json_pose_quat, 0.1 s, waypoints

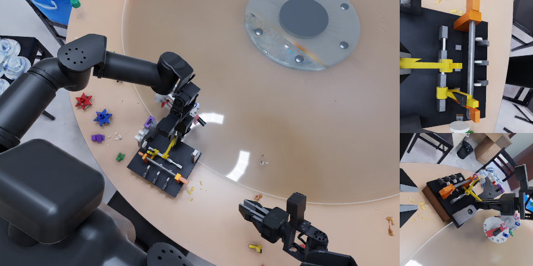R 244 -333 239, 4 85 -53, 81 -34 -48, 17. L 333 -8 129, -49 -2 -87, -3 100 -1, 13. Camera 162 -221 1010, 26 16 -95, 52 -85 0
{"right": {"position": [0.244, -0.333, 0.239], "rotation": [0.422, -0.784, -0.389, -0.237], "gripper": 0.017}, "left": {"position": [0.333, -0.008, 0.129], "rotation": [0.252, 0.011, -0.968, 0.007], "gripper": 0.013}}

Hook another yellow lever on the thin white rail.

{"right": {"rotation": [0.422, -0.785, -0.387, -0.237], "gripper": 0.018}, "left": {"position": [0.331, -0.006, 0.120], "rotation": [0.252, 0.002, -0.968, -0.001], "gripper": 0.000}}
